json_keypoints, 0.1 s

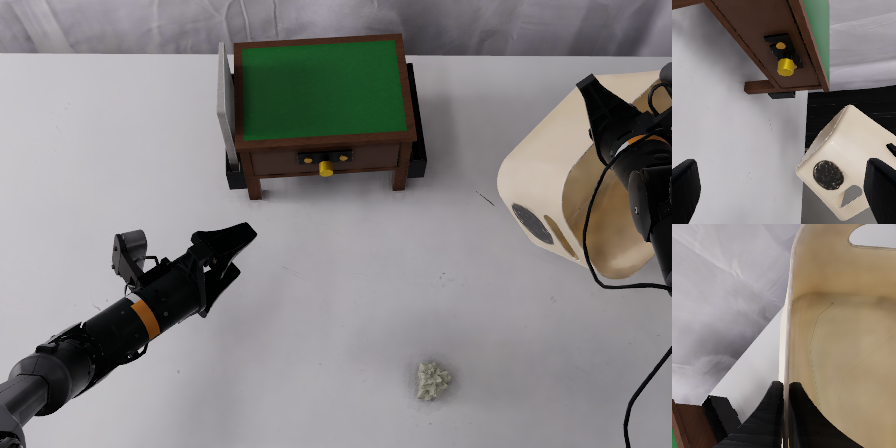R 489 -300 261, 80 -6 -60, -49 -63 -60, 3. L 358 137 159, 69 -66 -29, 10 -31 95, 89. Camera -9 8 972, 45 1 -89, 2 -100 0
{"right": {"points": [393.4, -293.2, 333.3, 494.8, -293.1, 268.2, 483.6, -307.4, 254.7]}, "left": {"points": [275.2, 217.0, 192.9, 363.3, 120.5, 210.4, 352.7, 154.0, 106.8]}}

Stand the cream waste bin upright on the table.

{"right": {"points": [386.4, -274.4, 345.0, 481.4, -278.6, 271.3, 471.7, -293.7, 262.4]}, "left": {"points": [275.2, 217.2, 193.1, 363.3, 120.4, 211.1, 352.6, 154.3, 106.3]}}
